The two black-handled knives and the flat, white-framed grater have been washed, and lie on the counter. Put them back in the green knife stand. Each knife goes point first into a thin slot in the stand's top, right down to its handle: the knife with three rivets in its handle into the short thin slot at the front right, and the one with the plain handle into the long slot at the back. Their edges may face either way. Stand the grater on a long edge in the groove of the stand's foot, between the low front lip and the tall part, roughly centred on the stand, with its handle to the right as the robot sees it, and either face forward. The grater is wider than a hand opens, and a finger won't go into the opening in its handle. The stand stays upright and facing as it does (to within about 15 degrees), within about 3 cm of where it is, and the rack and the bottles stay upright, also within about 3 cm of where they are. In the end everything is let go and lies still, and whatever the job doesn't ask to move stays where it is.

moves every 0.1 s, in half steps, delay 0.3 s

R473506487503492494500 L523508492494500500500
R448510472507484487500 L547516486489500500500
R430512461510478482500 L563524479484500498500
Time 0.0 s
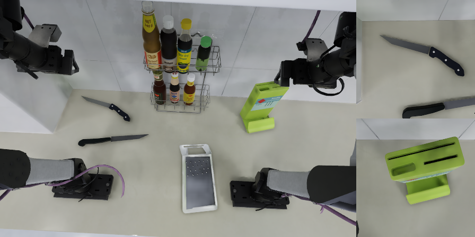C559 R588604349500588547600501498090 L414605358503588548600500494090

R432502460516478479495 L565530469479496498500
R439502464519482476495 L559532463477492499500
R446508472518484478500 L555532465476490501500
R448512472518486481500 L556536463476488501494
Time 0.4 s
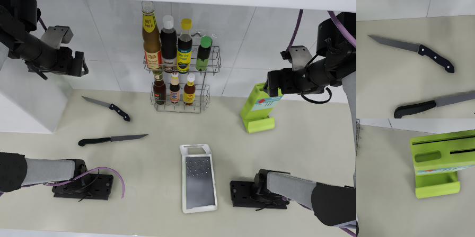C559 R578608344498588547599496511089 L422606357505589545599499490090

R451510472520486481500 L556538463474488502494
R457508475519488482500 L551536463476488504500
R455510473522488482500 L552534462477488505500
R455512473523488484500 L555536459477488505500
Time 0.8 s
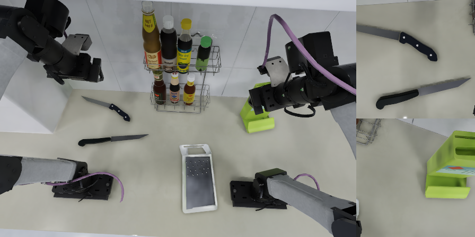C559 R565610336498585552595485528085 L434610353507593537599497488086

R462512478522490485500 L549534462479488506500
R468512478523490486494 L549534462479486506495
R467514476526490487494 L552536462479486506495
R468514478523490489500 L546532465481488507500
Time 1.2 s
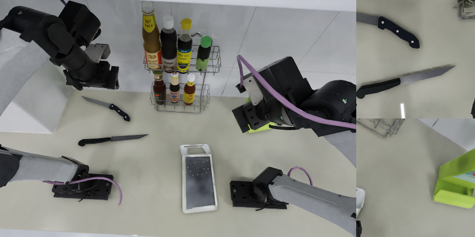C559 R554614328497582557586474543085 L446614349507596528599496488084

R470514477524490491500 L549532467480488508500
R474516475527490491500 L552532467480488508500
R474516475524488491500 L549528470483490508500
R475518474526488492495 L555524473484490507500
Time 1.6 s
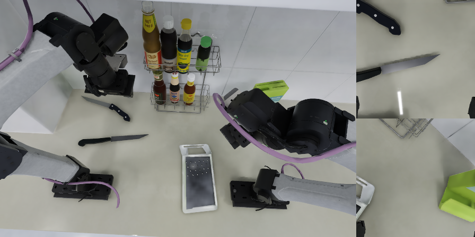C559 R546619322494578562577464553080 L457619344506598520599496489080

R478518474527488491495 L560522473484488504500
R481518474524488491500 L556520478484490504500
R480518473527486491500 L560526476483490505495
R480518473529486492500 L563526476483490505495
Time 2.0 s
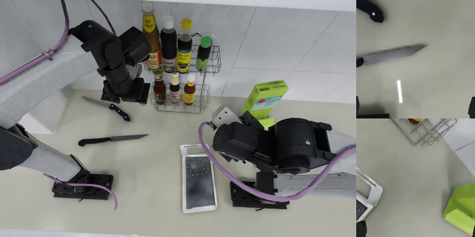C559 R539623315488573568566455560076 L467625341503599512600498490080

R482516473527486494500 L557522479484490504500
R482518470528484495500 L560526479484490504500
R480516467530482497500 L563530479484490504500
R482514470528482495500 L559526480484492504500
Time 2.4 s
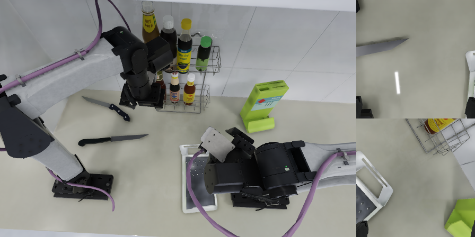C559 R533629307483567572554445564075 L478629338502600505600499492075

R480516467528482495495 L563532479484492504500
R478518460530478497495 L563532479483490505500
R483512467528480498500 L551526482486492505495
R483514464528480498500 L554530479484492504494
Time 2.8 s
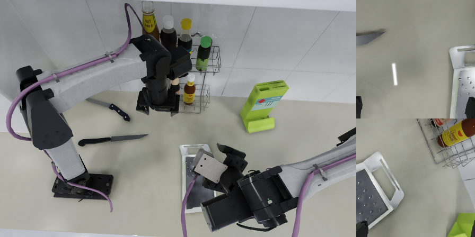C559 R529634299475561575542437565074 L489635336501600499600499494075

R481512463528478501500 L554534476483492505500
R481512463527478499500 L550530477486492505500
R484512460527476499495 L555538473484492507500
R481512457527476502495 L556542472483492505500
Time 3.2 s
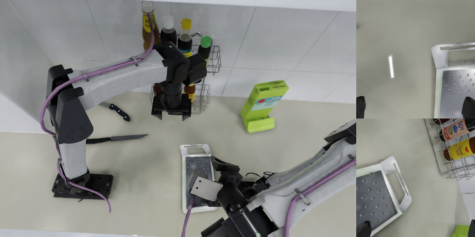C559 R525639291468555577530428563071 L499640335501600493600499496070

R481512454528474501500 L557540473483492505500
R482516449528472501500 L559544472483492505500
R482516443528470501500 L562544469481492507500
R482512449524474502500 L549538470483492508500
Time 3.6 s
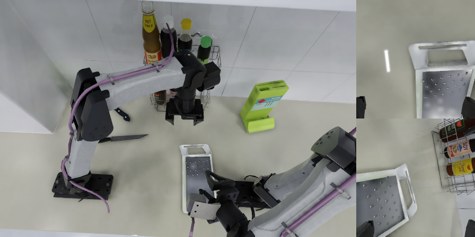C559 R523644282459548578518421558066 L510646333502599488600498498070

R482514443524472502500 L523524472487492510500
R481514433525470504500 L494512476488494511500
R483510439523472503500 L484500483491494511500
R486514436523470503495 L482498487493496510500
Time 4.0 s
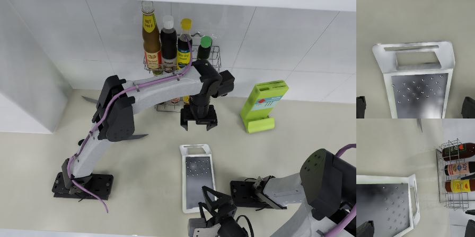C559 R522650273450541576506414550066 L522653331504598483600496499070

R486514433524468502495 L482500487494496511500
R488514440524472502500 L482500487494498511500
R492518433525468501500 L485500490494498508500
R493518432527468502500 L489502491496498507500
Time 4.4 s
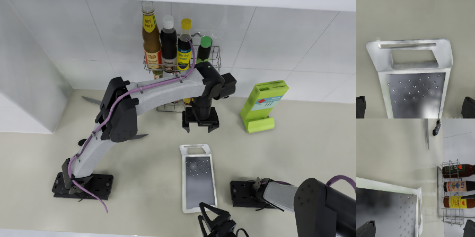C559 R520655263440534572497409541063 L523654330503598481600497501070

R495516436524470502500 L493506493497500506500
R496518432527468502495 L496506496
R498516436525470501495 L500504497
R496516438528470501500
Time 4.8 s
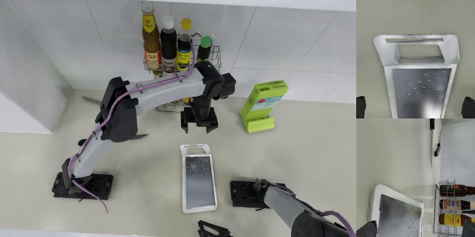C559 R520661252430528566490405530062 L521653329501598479600500502070

R497506459523478501500
R497502467524480499500
R497500470524482499500
R499502467524480499500
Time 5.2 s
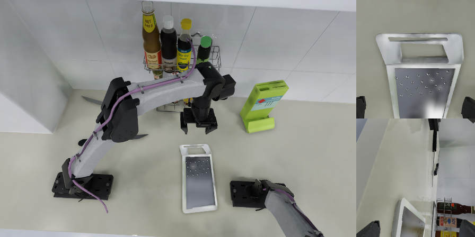C559 R521666243423524559487403523057 L520654328499598479600501502070

R499500470524482499500
R499496479523484498500
R498494480523486498500
R498494483523486498500
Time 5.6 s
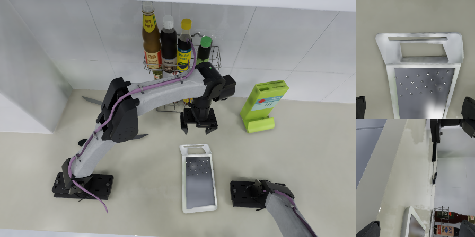C559 R521669238419522554486403517057 L521654328499598479600501502070

R499496482521486499500
R499496482523486501500
R498494486521488499500
R497490491520490501500
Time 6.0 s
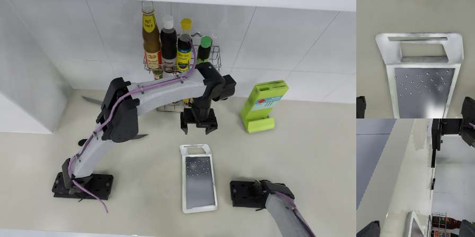C559 R521670234417520551484402513057 L521654328499598479600501502070

R497486497518492499500
R497486497517492500500
R499486499517492500500
R499486499517492500500
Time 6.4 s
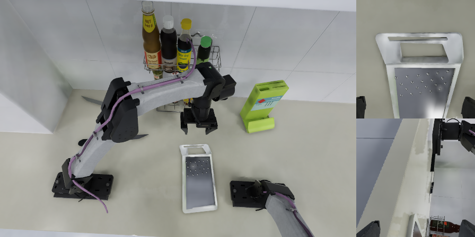C559 R522671232415519549484402511057 L521654328499598479600501502070

R499488499516494499500
R497492500511496500500
R499494501507498499500
hold
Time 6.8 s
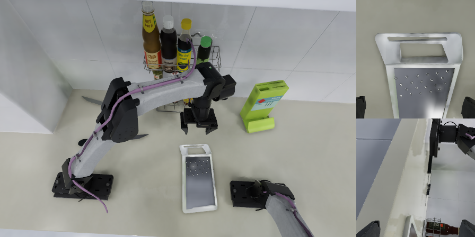C559 R521671232414517548484402507057 L521654328499598479600501502070

hold
hold
hold
R504512507 L503530509508500500500
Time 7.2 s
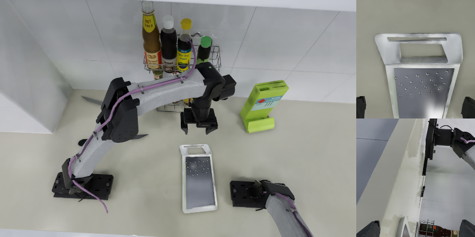C559 R521670232413516547484401502057 L521654328499598479600501502070

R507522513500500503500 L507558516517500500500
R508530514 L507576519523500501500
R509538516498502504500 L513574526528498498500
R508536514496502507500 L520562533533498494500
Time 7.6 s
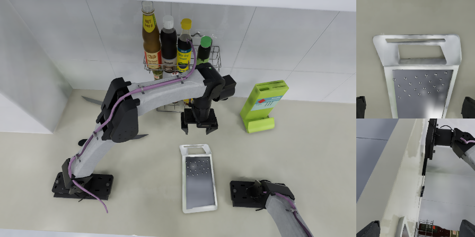C559 R521670232413515547483401501057 L521656329499598480600501502070

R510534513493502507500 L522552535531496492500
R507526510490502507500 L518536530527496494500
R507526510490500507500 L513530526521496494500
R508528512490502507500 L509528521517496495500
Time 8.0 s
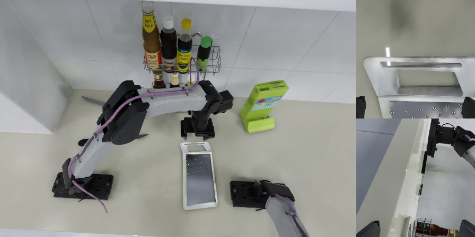C559 R522674235413513548484401497057 L521670329496599488600504500070

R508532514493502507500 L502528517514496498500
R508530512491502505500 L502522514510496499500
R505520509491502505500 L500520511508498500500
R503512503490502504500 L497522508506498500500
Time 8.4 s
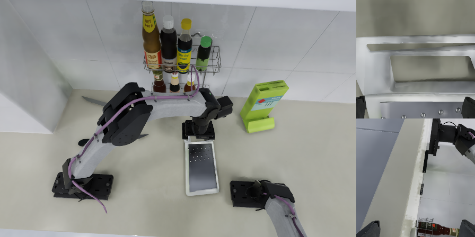C559 R523678236413511548486401496057 L523676332499600497600501501070

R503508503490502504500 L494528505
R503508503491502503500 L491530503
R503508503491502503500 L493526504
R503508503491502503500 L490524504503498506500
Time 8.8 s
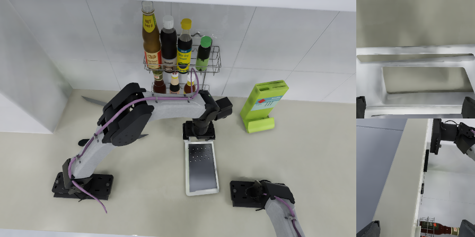C559 R524680237413510548487401496057 L524677333501600499600499501070

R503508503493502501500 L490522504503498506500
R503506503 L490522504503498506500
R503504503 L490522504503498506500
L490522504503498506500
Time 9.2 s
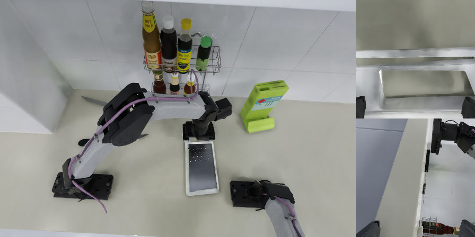C559 R524680237412510547488401499057 L524678333501600499600499501070

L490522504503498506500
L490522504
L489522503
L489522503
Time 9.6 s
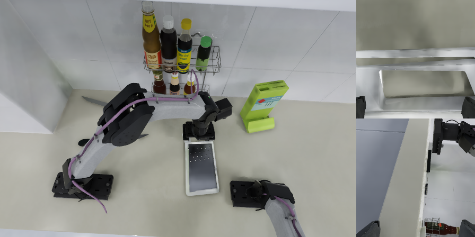C559 R524681237412511547488401501057 L524678333501600500600499501070

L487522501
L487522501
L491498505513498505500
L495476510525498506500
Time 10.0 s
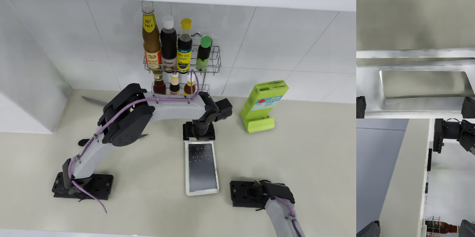C559 R524681237413511548488401501057 L524678333501600501600499502070

L499472525539498507500
L504468545549498503500
L507470562552498500500
L508474575555496497500
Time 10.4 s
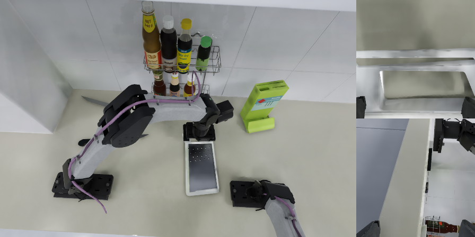C559 R524681238413511548488401501057 L524678333499600506600501501070

L504474562543496496500
L504478557538496497500
L503484550534496498500
L502494540527498499500
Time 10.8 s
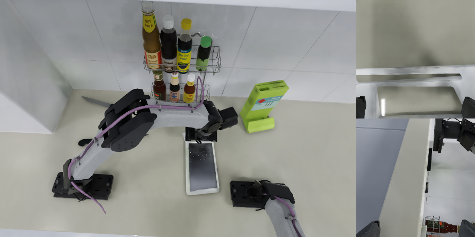C559 R524681238413511548488401501057 L526678338498596528600502500070

L501500533521498499500
L501506524514498500500
L497506517508498500500
L495510510
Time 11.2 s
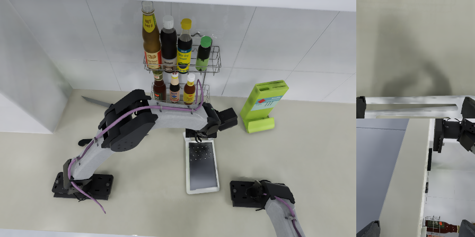C559 R524681238413511548488401501057 L527678344498591542600501502070

L496516504
L496522501
L496522498
L496514498
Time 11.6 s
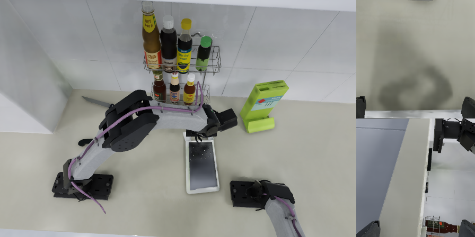C559 R524681238413511548488401501057 L527678347498588547600500502070

L497510497
L496508496
L495508494
L493508496
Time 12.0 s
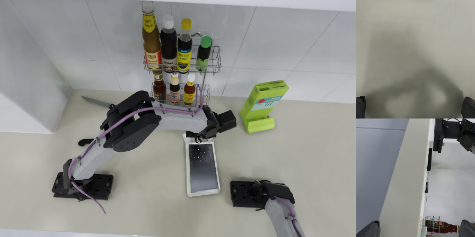C559 R524681238413511548488401501057 L527680347498588548600500503070

L493508496
L495508494
L496508493
L496508493
L496504479490502501500
L497500462486504502500
L502502438477506502500
L504502417472510502500
L507502391465514503500
L509502373459518503500
L507502364455520504500
L504502364455518504500
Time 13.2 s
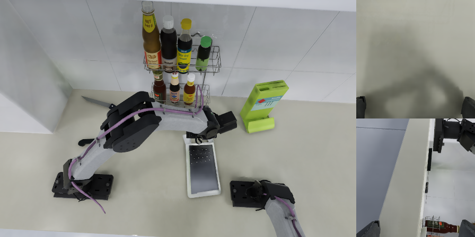C559 R524681238413511548488401501057 L528680345499588547600500502070

L500502366453518506500
L497502366455518507500
L494502365453518509500
L491502363453518509500
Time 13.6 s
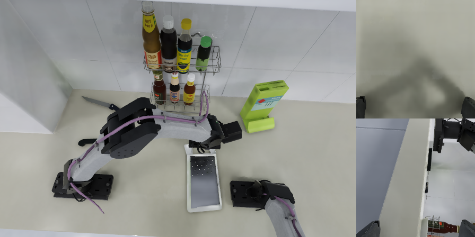C559 R524681238413511548488401501057 L531680332502593537600500495070

L488502388459514509500
L500500500500500500500
L500500500500500500500
L501500504
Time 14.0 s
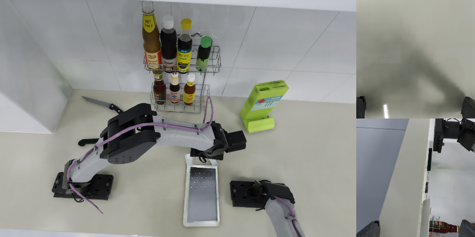C559 R524681238413511548488401501057 L532681321503596528599500488070

hold
L494498500500498500500
L489496500501494501500
L485496490501494501500
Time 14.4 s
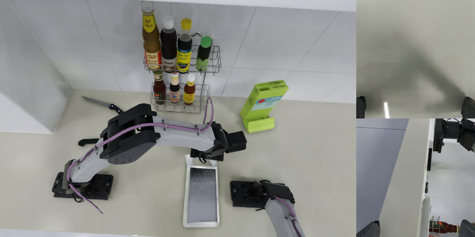C559 R524681238413511548488401500057 L532681320503596526599500488070

L479496481501492501500
L483498467500496503500
L483498453496500504500
L486498442494504505500
L488498432490506504500
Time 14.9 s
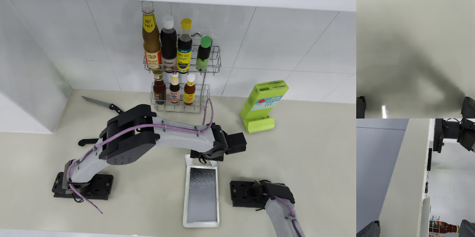C559 R524681238413511548488401500057 L532680320504595530599499490070

L489498425490508504500
L490498419487510504500
L490498419487510504500
L490498419486510505500
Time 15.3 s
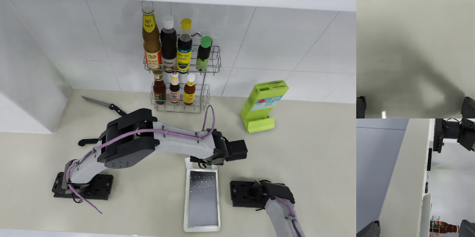C559 R524681238413511548488401500057 L532680317504594533599500489070

L488498435486508505500
L486498436484508504500
L486498442486508505500
L485498440486508505500
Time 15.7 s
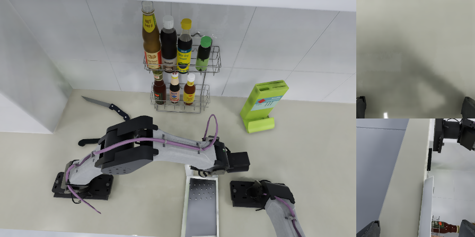C559 R524681238413511548488401500057 L533680309505594534599500486070

L485498446486508505500
L484498449486506505500
L484498451486506505500
L484498449486508505500
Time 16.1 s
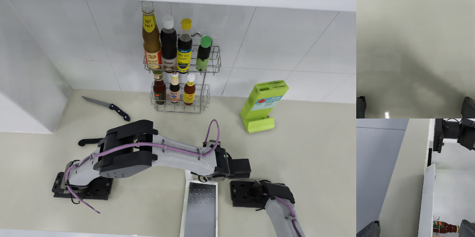C559 R524681238413511548488401500057 L533680306506594534599500484070

L485498446486508505500
L485498443486508505500
L486498450486506505500
L484498457486506505500
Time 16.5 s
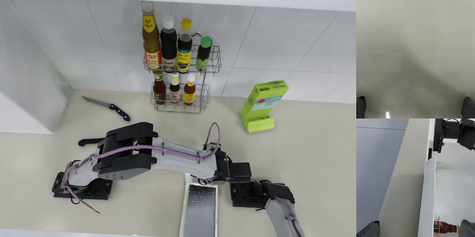C559 R524681238413511548488401500057 L533680304506594534598500483070

L484498463486504505500
L484498466486504505500
L484498466486504505500
L484498466486504505500
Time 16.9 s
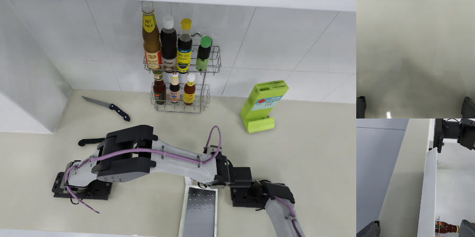C559 R524681238413511548488401500057 L533680301507594534598500481070

L484498466486504505500
L484498466486504505500
R504498504500498500490 L490490487490502504500
R507496510501496501490 L495482510496502501500
R511496512499494501487 L484458521491500503500
R510496507494494503492 L472434529487500504500
R507498504491494503495 L462416536484498504500
R503498497487496504500 L442412541484488501495
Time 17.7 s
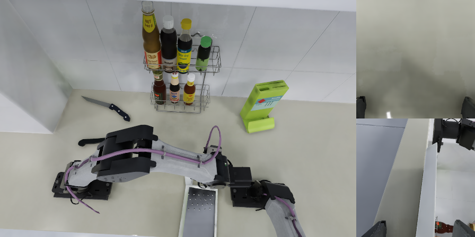C559 R525680239412510547487401497046 L533680301507594533598500481070

R499498493487498504500 L432416536487480495495
R497498489486498505500 L428428529487476493500
R497498489486500505460 L428440529489470491500
R497498489487500504460 L428446532489466488500
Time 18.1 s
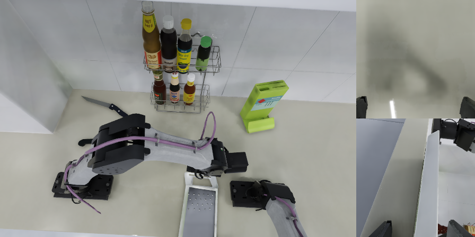C559 R527680242411509546487401493040 L526676307501596527599503486066

R497498489487500504483 L434446529490466487500
R500512494482504501490 L435446531492464486500
R500512494484504501490 L438446531492462483500
R500512494484504501490 L440450529493464484500
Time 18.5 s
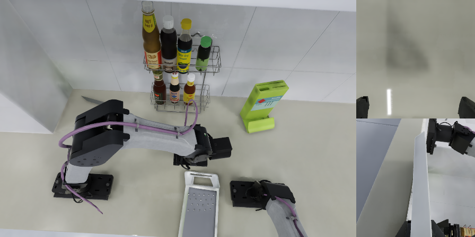C559 R526678241410507544488401492010 L512673312496598521600505500065

R502514496486504500490 L437452529493462484500
R500512497487502501490 L437454529493462484500
R500512497487502501490 L437458527493464484500
R500514497489502500490 L434458526493464484500
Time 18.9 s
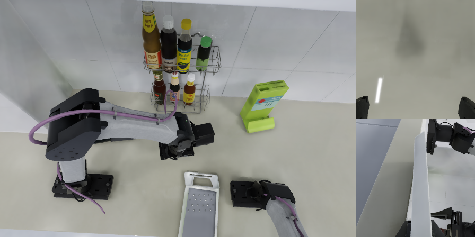C559 R526678240410508544489401494010 L500670317493598516598503519065

R501514499489502500490 L433460525493462484500
R501514499489504500490 L436462522495464486500
R501514499492504500490 L434464521496464484500
R501514499492504500490 L430466519495464486500
